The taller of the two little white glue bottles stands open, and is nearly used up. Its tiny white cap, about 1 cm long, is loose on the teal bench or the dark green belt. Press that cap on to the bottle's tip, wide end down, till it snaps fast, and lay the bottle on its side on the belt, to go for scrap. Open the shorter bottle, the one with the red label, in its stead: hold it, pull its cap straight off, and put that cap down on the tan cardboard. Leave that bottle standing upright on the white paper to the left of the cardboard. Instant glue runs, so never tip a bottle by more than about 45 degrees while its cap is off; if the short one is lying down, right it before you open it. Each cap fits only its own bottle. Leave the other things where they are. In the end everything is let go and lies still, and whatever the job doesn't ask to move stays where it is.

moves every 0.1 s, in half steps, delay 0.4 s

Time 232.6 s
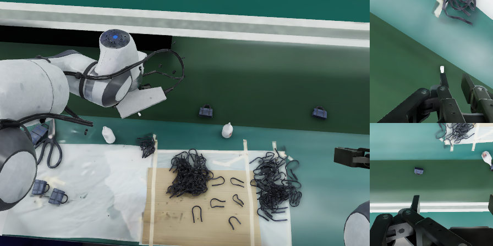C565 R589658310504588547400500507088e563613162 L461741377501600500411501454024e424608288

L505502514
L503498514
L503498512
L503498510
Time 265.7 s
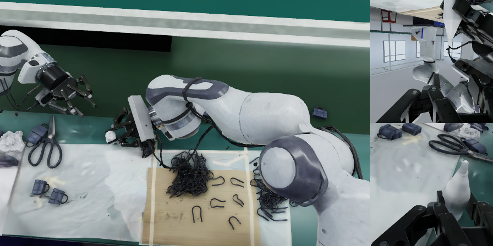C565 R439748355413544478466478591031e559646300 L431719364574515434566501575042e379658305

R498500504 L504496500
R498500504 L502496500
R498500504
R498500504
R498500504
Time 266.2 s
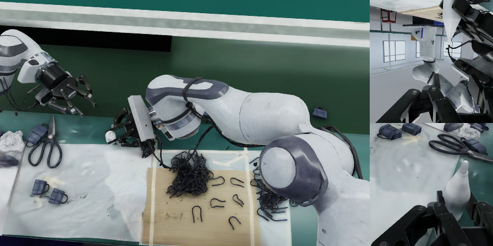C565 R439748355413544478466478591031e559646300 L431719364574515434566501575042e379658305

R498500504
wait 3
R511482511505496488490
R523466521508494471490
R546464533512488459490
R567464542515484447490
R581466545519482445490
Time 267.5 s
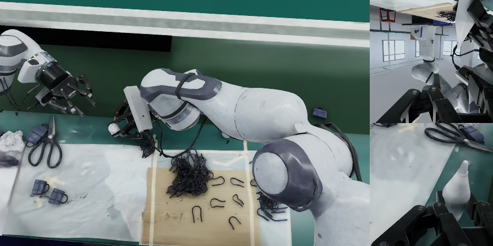C565 R445745363423561479459479589031e554640297 L431718364574514435566501575042e379658305

R597490553519482447490
R597488553521482449490
R597486555523482449490
R599484556525482448490
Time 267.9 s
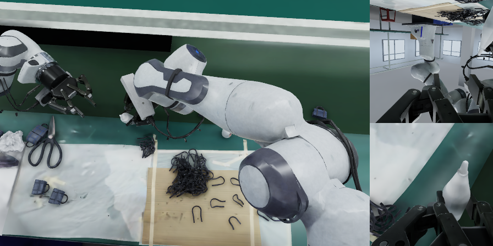C565 R456744371442579482448481583031e548635294 L431718364574514435566501575042e379658305

R601482556525482448490
R603478556527482448490
R603476558529482450490
R605476558529482450490
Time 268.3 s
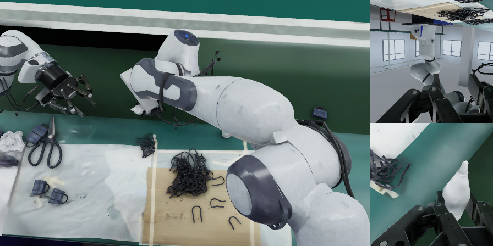C565 R465745379460591487439484577031e544634292 L431718364574514435566501575042e379658305

R606476560531482452490
R604476564535482454490
R604474566538482456490
R606478562538482458490
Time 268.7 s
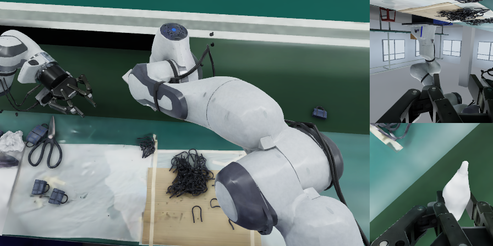C565 R478745388484599500427488568031e539634290 L431718364574514435566501575042e379658305

R608480560538482458490
R607486558540482460490
R607490558542482460490
R591508545542482462490
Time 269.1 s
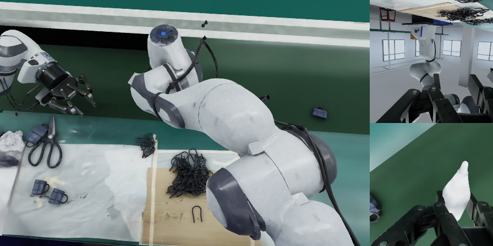C565 R488745397500599515420491559031e536634289 L431718364574514435566501575042e379658305

R576528536542480464490
R555536521530486472490
R541534512519492481490
R533518512509498487490
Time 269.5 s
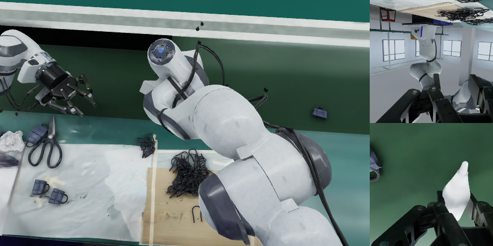C565 R499746406514593535413495549031e532634287 L431718364574514435566501575042e379658305

R533498516507500490490
R535494516506502492490
R535496516506502492490
R535496516506502492490
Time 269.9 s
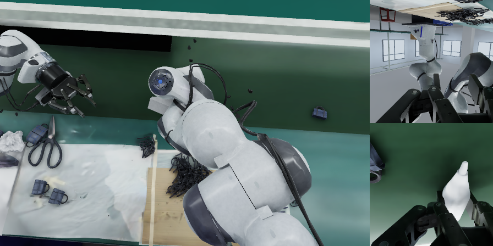C565 R503755407520585549409498541032e526639285 L431718364574514435566501575042e379658305

R535496516506502492490
R535496516506502492524
R535496516506502492524
R535496516506504492524
R529494514504502494516
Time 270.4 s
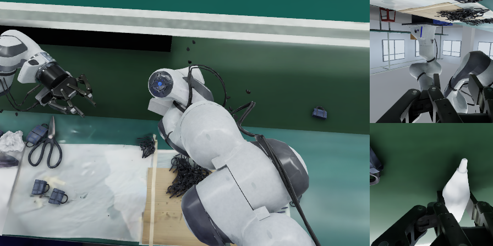C565 R503755408520585549409498541031e526639285 L431718364574514435566501575042e379658305

R519492511504502496505
R506490506
R502490502
R498490502
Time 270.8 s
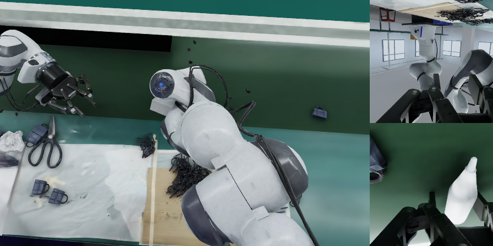C565 R506756409522584550409499542055e526640286 L431718364574514435566501575042e379658305

R498490502
R500490502
R500492502
R500494500
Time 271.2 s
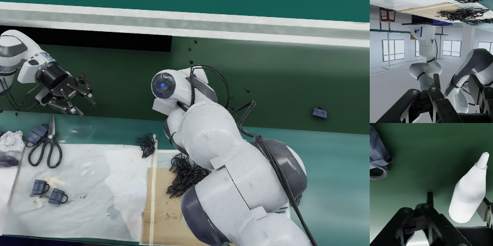C565 R507756409523583551409500542056e525641286 L431718364574514435566501575042e379658305

R498486492
R495476484
R486446465
R481418445
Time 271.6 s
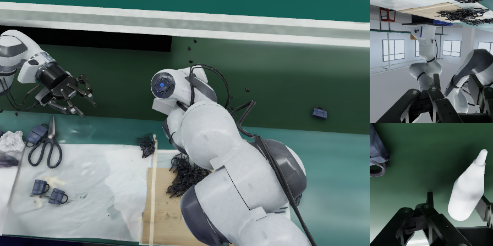C565 R507755410523583551409500542056e525640285 L431718364574514435566501575042e379658305

R498410436482506507510
R520414433465510512510
R546430431453512521509
R558444435445510527500
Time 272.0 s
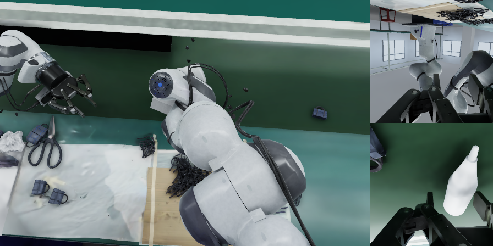C565 R504751410523582553409499541056e526637284 L431718364574514435566501575042e379658305

R564456434446508531500
R562466430448508533500
R552470429448506533500
R544472427450506535500
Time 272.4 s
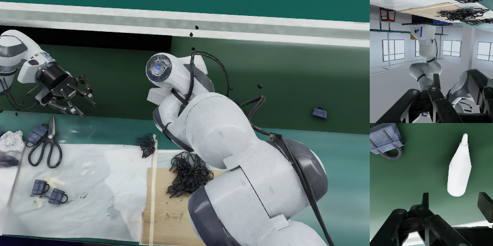C565 R507741404523588541412501548066e530628282 L431718364574514435566501575042e379658305

R538468430450506537500
R536464436452506539500
R535462440454506541500
R535462444454506543500
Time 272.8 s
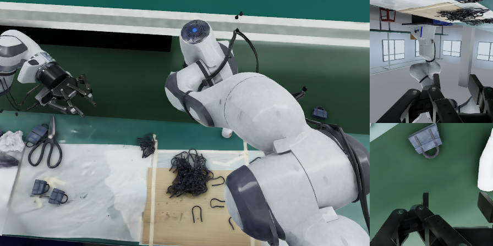C565 R520736398513598517416502555066e544622284 L431718364574514435566501575042e379658305

R533464444456506543500
R531468446458506544500
R527476448459506546500
R525484452461506548500
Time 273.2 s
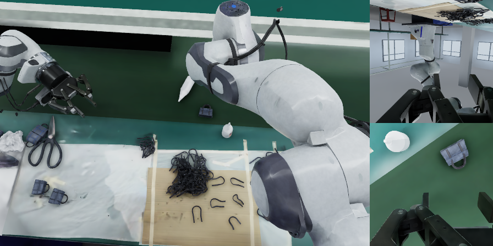C565 R531733389499600493421504561066e554620286 L431718364574514435566501575042e379658305

R521494455463506550500
R520502457463506552500
R506518458465508554500
R494532462465508554500
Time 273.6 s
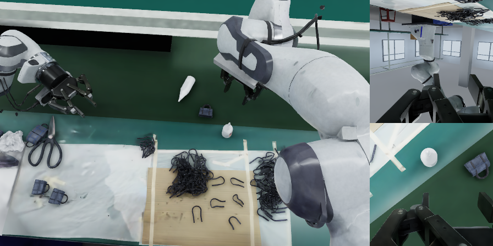C565 R543729379480593469426506566066e564621289 L431718364574514435566501575042e379658305

R472542474469508552500
R457542486475506550500
R450534499481506545500
R454514507488502537500
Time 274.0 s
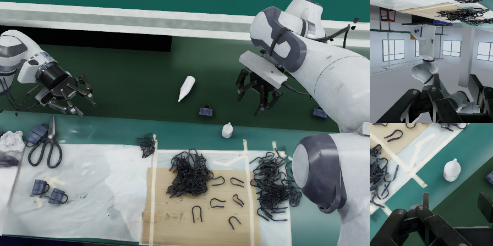C565 R549731371464582456429507570066e572627292 L431718364575514435566501575042e379658305

R459502510492502535500
R463494510494504532500
R463490510494504532500
R467490510496504530500
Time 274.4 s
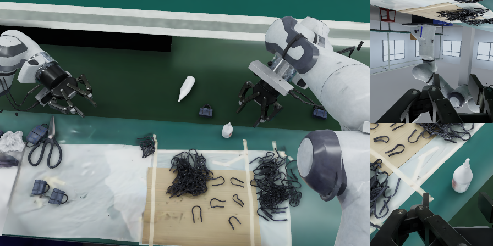C565 R549741366450568446432508573066e578638298 L431718364575514435566501575042e379658305

R467490510496506530500
R467492510496506528500
R468490508494506528500
R469486510495504526500
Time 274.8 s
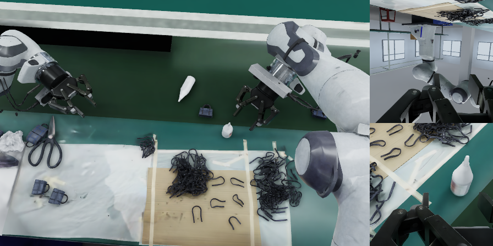C565 R547744366444561443433507574066e579646300 L431718364575514435566501575042e379658305

R471480514499504524500
R473476516501504522500
R473470516501504520500
R475468513501504520500
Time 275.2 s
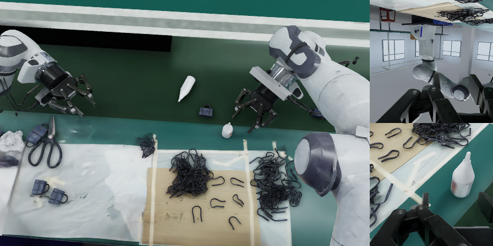C565 R546747365440555442433507574066e581651301 L431718364575514435566501575042e379658305

R475468513501504518500
R481476511503504516500
R488486507503502510500
R494496502502500506500
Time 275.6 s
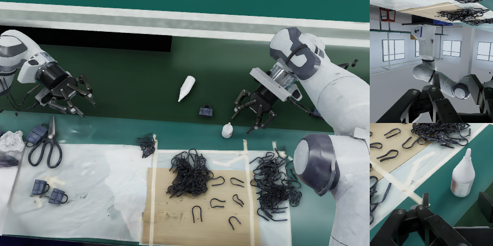C565 R545748365439554442434506574066e581653301 L431718364575514435566501575042e379658305

hold
R498504498
hold
hold
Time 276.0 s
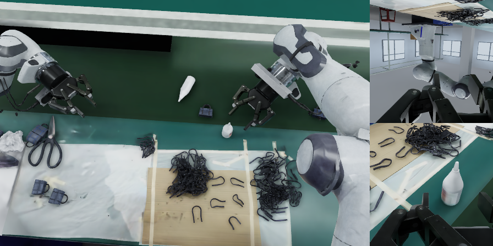C565 R542744367434550443435501576066e583653301 L431718364575514435566501575042e379658305

hold
hold
hold
R487510491 L499500488506496506500
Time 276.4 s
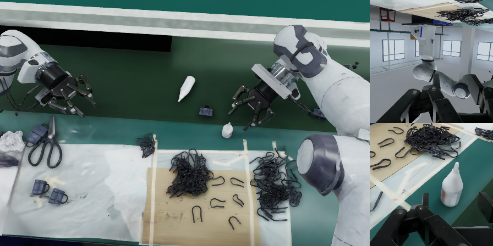C565 R542744367434549443435500576066e583654301 L431718364575514435566501575042e379658305

R473522480 L499500478511492511500
R462530472 L496496466515488515500
R456536468 L489490455515486519500
R462530470 L487486447515486521500
R472520474 L489488443515486521500
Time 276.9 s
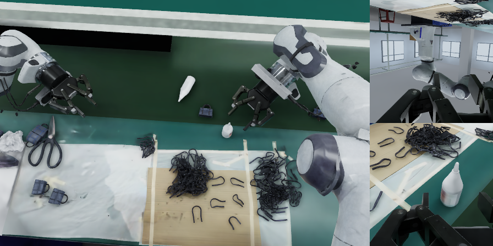C565 R541745366434549443434499575066e582654301 L432719365575517437564501577042e378654303

R483508479 L493488442515484519500
R489502483 L499488446515484519500
R495496486 L503488450515482517500
R497494488 L507484456515482517500
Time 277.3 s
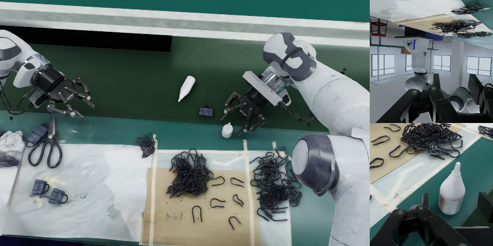C565 R536750363435549442434500575066e580654302 L431719362577528443559501581042e375642298

R497492490 L510480457515482517500
R497492490 L510478461515480517500
R499492488500502498460 L510478463515480517500
R499496484498500498460 L508478463513480517500
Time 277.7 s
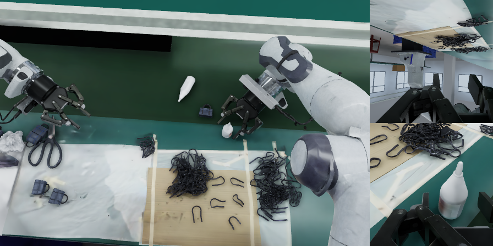C565 R534752362434548442434500575066e580653302 L428720354576543451553502585042e375624288

R499504482496500500460 L508478463513480517500
R499510486496500500460 L508478465513482519500
R502512492498500500466 L508478467515482519500
R502512496498500500468 L508478469515482519500
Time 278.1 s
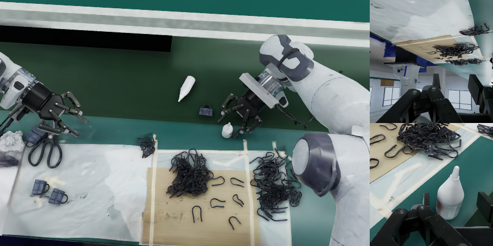C565 R534750363434550444434499575056e579651301 L428719349575552459546502589042e379613280

R500482496500500500468 L509478473513482519500
R496452496500498500468 L509478475511484517500
R492422494 L509480479511486515500
R492426498 L512480491509490510500
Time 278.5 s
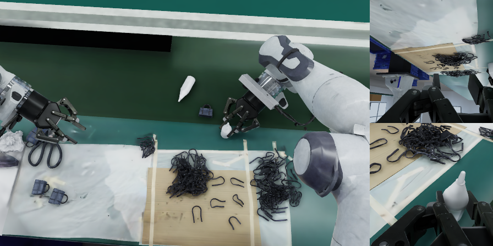C565 R533749361434550443434500576032e579648301 L427719343571563469538502593042e388601270

R467424490498496500490 L510482493508490508500
R445430479496494500490 L512482497508490508500
R424434470496494500490 L512482495511488509500
R436448474494496498490 L512482499510492505500
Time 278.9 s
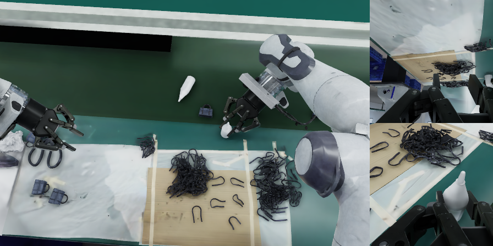C565 R533745361435550444434499575032e579645300 L426718338566571476532503595042e398594262

R431460476496496496490 L512480497508492508500
R427468478498498496490 L512480497509492510500
R415472477498498496490 L512480497509490512500
R431476482 L512482499509490510500
